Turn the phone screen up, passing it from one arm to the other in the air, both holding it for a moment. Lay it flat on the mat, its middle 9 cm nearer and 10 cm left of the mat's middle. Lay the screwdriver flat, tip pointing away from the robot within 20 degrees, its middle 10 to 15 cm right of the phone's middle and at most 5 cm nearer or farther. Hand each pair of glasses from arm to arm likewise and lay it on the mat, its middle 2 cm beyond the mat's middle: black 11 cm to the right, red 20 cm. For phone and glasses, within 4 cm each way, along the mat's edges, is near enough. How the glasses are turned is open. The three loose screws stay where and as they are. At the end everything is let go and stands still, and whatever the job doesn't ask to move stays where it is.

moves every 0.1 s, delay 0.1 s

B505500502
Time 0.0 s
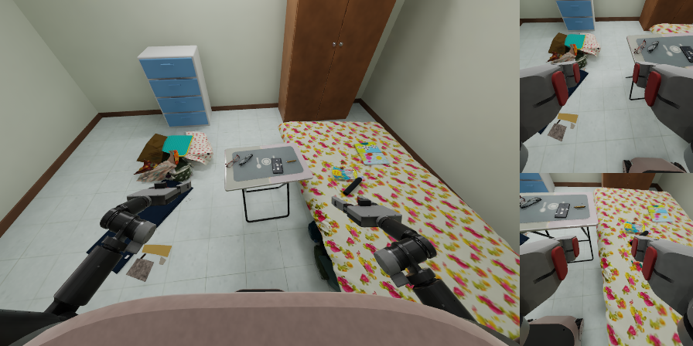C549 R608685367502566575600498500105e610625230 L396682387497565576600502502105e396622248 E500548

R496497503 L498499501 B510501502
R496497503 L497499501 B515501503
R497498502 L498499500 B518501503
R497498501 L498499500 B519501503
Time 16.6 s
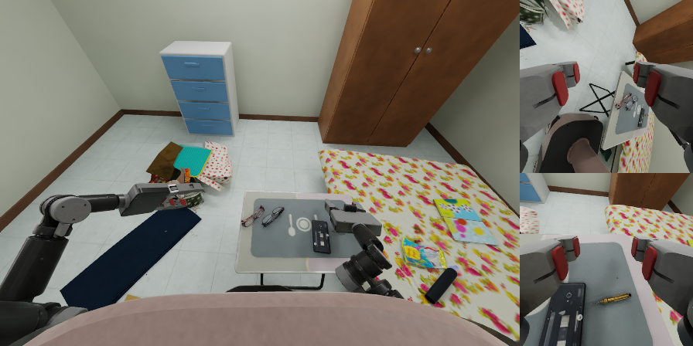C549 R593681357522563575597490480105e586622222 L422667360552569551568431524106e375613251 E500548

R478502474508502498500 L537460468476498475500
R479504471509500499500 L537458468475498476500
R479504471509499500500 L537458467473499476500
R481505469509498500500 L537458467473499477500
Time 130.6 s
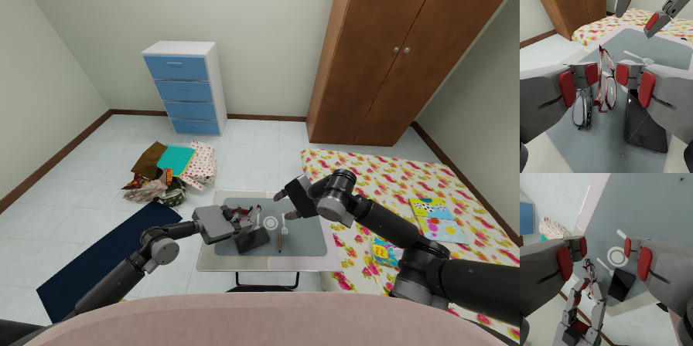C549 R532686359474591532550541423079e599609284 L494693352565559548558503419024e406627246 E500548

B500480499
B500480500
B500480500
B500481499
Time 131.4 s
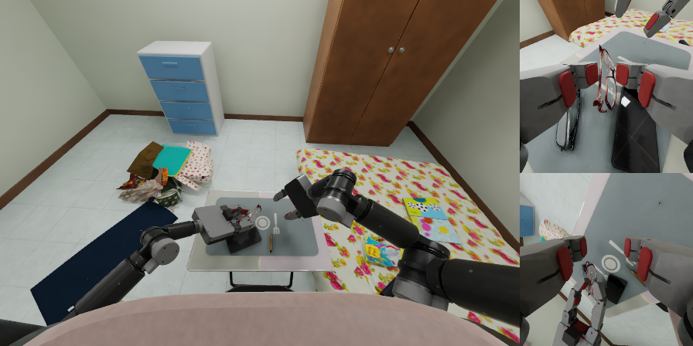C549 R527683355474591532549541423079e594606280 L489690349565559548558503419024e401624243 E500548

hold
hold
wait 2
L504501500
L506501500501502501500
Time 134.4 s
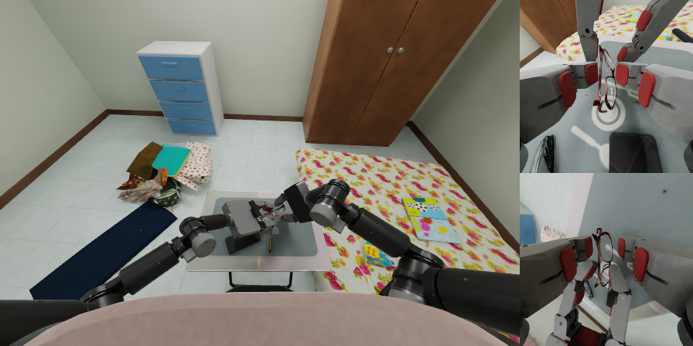C549 R526693356473590533541542419060e590610275 L517691352568559543542516411024e415618258 E500548

hold
hold
R500500500500500500507
hold
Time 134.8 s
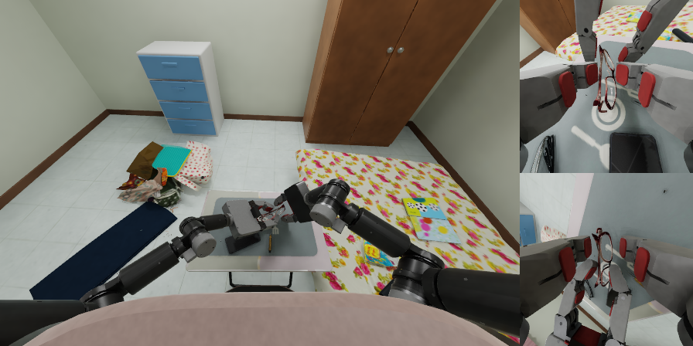C549 R526693356473590533541542419058e590610275 L517691352568559543542516411024e415618258 E500548

hold
hold
hold
R500500500500500500507
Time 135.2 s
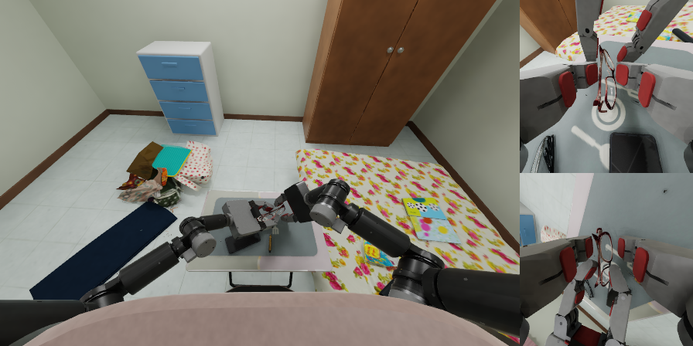C549 R526693356473590533541542419061e590610275 L517691352568559543542516411024e415618258 E500548

hold
hold
hold
hold
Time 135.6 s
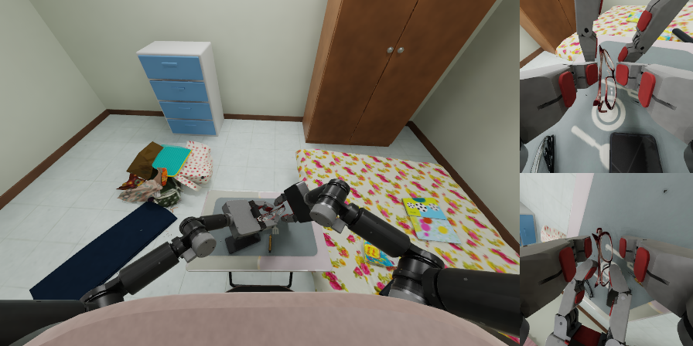C549 R526693356473590533541542419054e590610275 L517691352568559543542516411024e415618258 E500548

R500500500500500500506
hold
hold
hold
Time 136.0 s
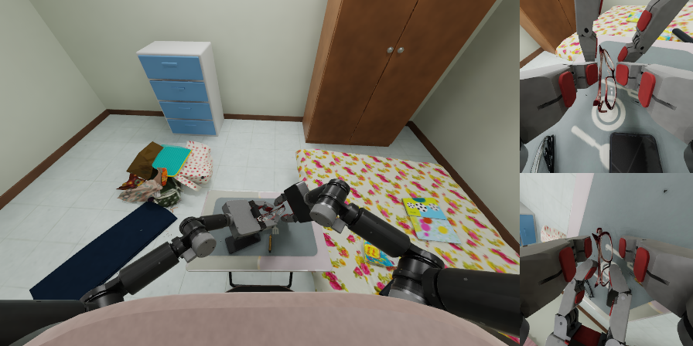C549 R526693356473590533541542419059e590610275 L517691352568559543542516411024e415618258 E500548

hold
R500500500500500500505
hold
hold
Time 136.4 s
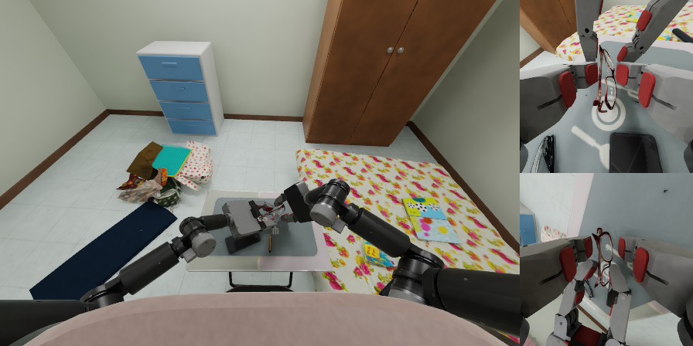C549 R526693356473590533541542419056e590610275 L517691352568559543542516411024e415618258 E500548

R500500500500500500505
hold
R500500500500500500505
hold
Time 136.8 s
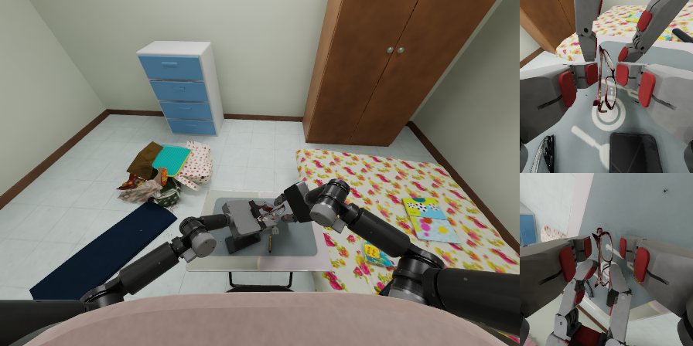C549 R526693356472590533541542419059e590610275 L517691352568559543542516411024e415618258 E500548

hold
R500500500500500500506
hold
hold
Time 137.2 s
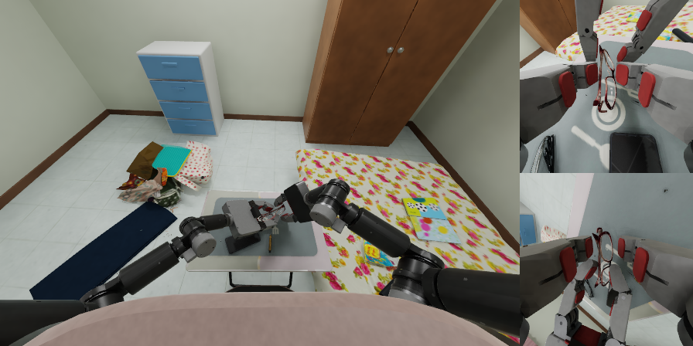C549 R526693356472590533541542419061e590610275 L517691352568559543542516411024e415618258 E500548

hold
hold
R501501500500500500506
hold
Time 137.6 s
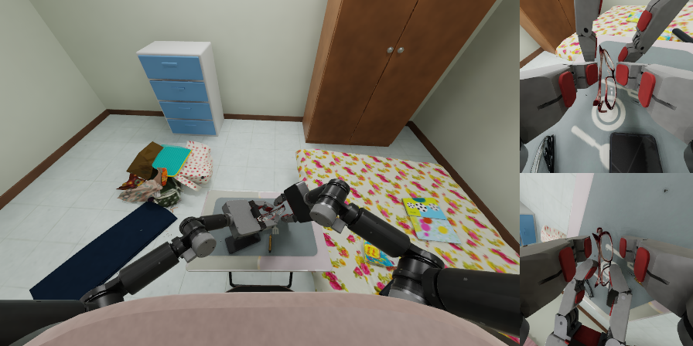C549 R526693356472590533541542419057e590610275 L517691352568559543542516411024e415618258 E500548

hold
hold
hold
R500500500500500500507
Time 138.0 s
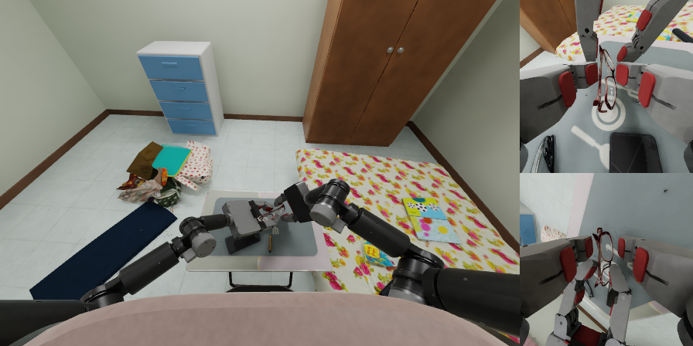C549 R526693356472590533541542419060e590610275 L517691352568559543542516411024e415618258 E500548

hold
hold
hold
hold
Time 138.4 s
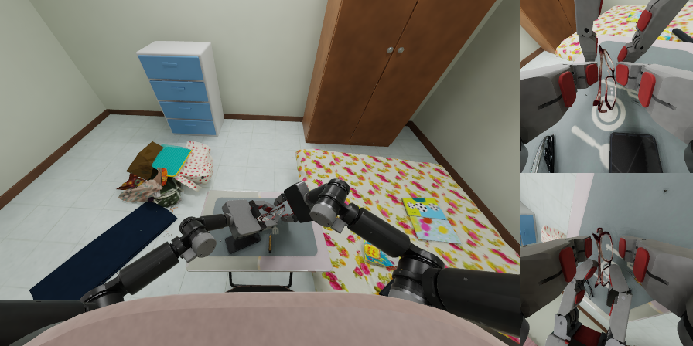C549 R526693356472590533541542419055e590610275 L517691352568559543542516411024e415618258 E500548

R500500500500500500507
hold
hold
hold
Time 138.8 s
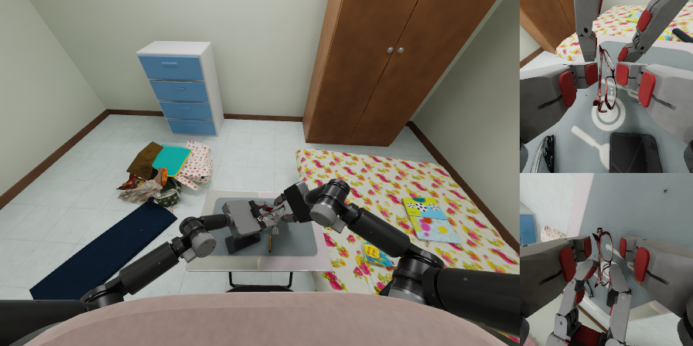C549 R526693356472590533541542419058e590610275 L517691352568559543542516411024e415618258 E500548

hold
R500500499500500500507
hold
hold
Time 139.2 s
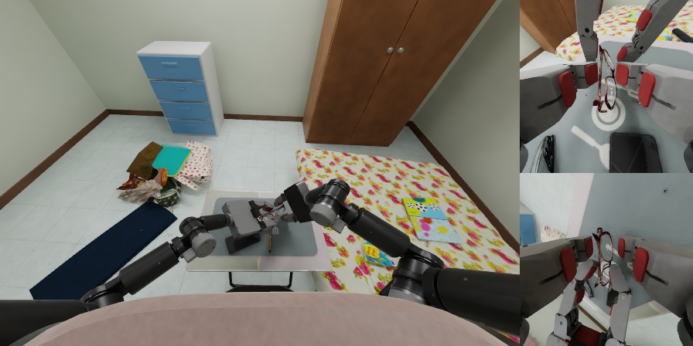C549 R526693356472590533541542419060e590610275 L517691352568559543542516411024e415618258 E500548

hold
hold
R500500500500500500507
hold
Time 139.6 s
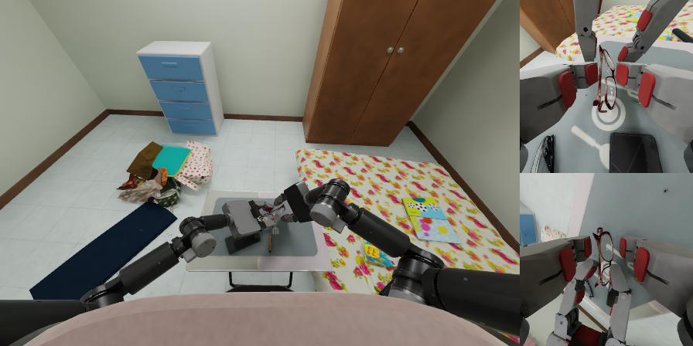C549 R526693356472590533541542419055e590610275 L517691352568559543542516411024e415618258 E500548

hold
hold
hold
R500501500500500500507
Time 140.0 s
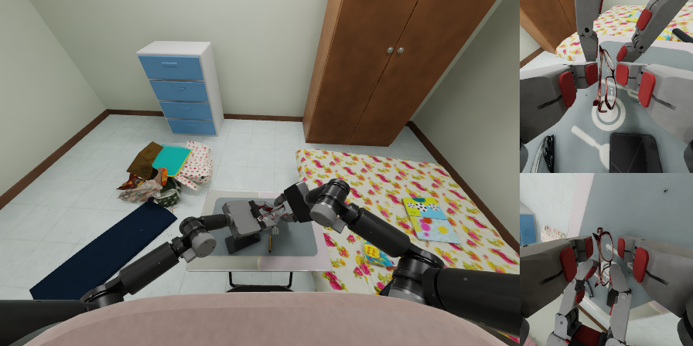C549 R526693356472590533541542419061e590610275 L517691352568559543542516411024e415618258 E500548

hold
hold
hold
hold
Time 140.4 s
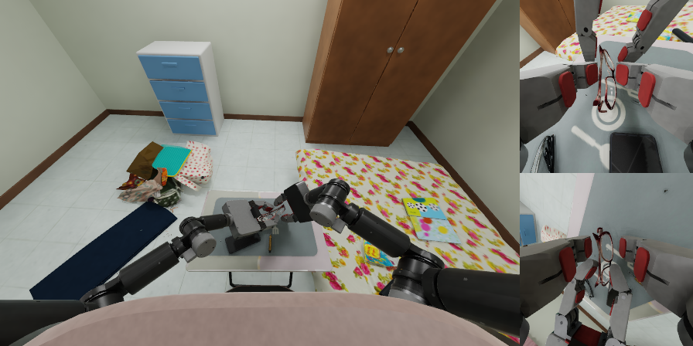C549 R526693356472590533541542419054e590610275 L517691352568559543542516411024e415618258 E500548

R500500500500500500506
hold
hold
hold
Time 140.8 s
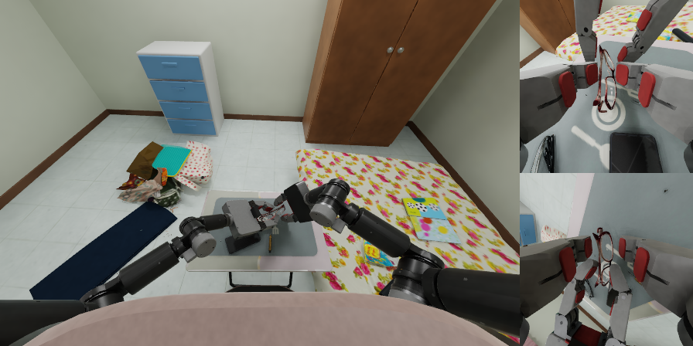C549 R526693356472590533541542419060e590610275 L517691352568559543542516411024e415618258 E500548

hold
R500500500500500500505
hold
hold
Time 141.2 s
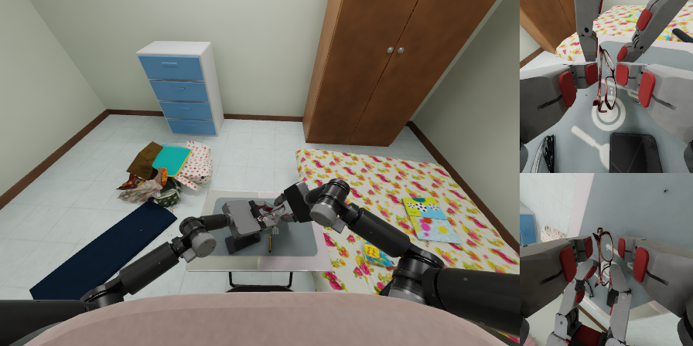C549 R526693356472590533541542419057e590610275 L517691352568559543542516411024e415618258 E500548

R500500500500500500505
hold
R501500500500500500505
hold
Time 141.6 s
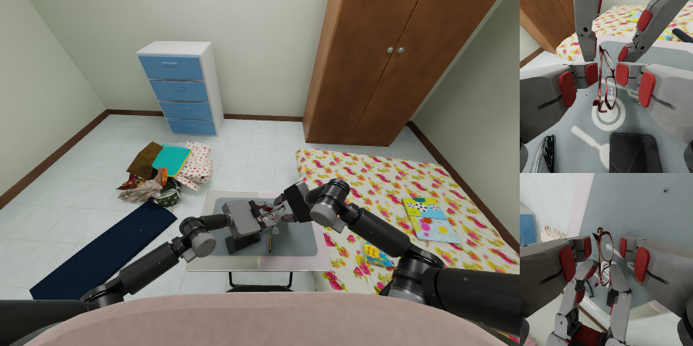C549 R526693356472590533541542419059e590610275 L517691352568559543542516411024e415618258 E500548

hold
R500500501500500500505
hold
R500500500500500500505
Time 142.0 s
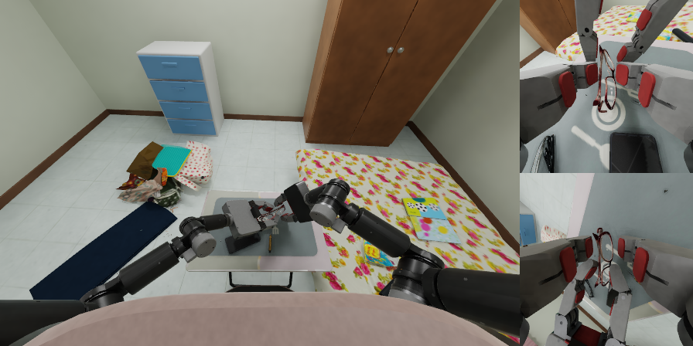C549 R526693356473590533541542419061e590610275 L517691352568559543542516411024e415618258 E500548

hold
hold
hold
hold
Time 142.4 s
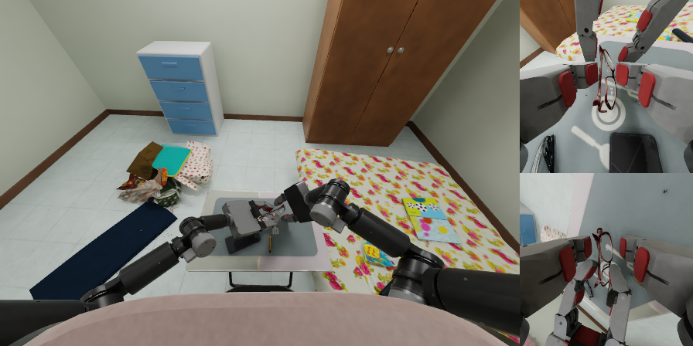C549 R526693356473590533541542419055e590610275 L517691352568559543542516411024e415618258 E500548

R500500500500500500505
hold
hold
R500501500500500500505
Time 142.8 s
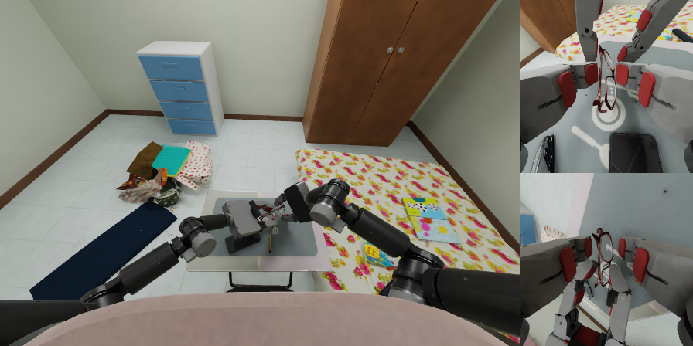C549 R526693356473590533541542419061e590610275 L517691352568559543542516411024e415618258 E500548

hold
R500500500501500500505
hold
hold
